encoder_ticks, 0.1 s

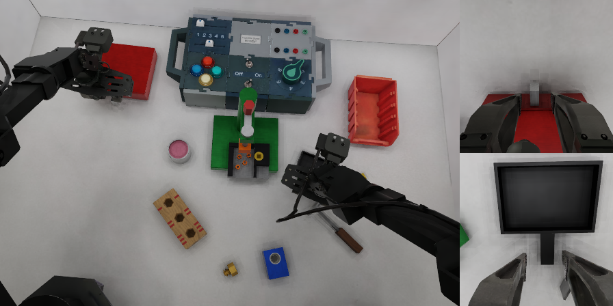R joints 25 22 38 -12 25 53, 307 -165 25, 11 -3 -99, -30 -95 -1, 35. L joints 3 37 1 -1 43 7, 497 326 41, 15 0 -99, 4 100 1, 37. Camera 154 16 774, 29 1 -96, 9 -100 1
2327,2295,2485,1912,2334,2655,35,2087,2464,2060,2038,2540,2125,37

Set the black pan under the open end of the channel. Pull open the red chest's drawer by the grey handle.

2322,2317,2484,1903,2319,2667,34,2086,2490,2057,2037,2529,2127,36
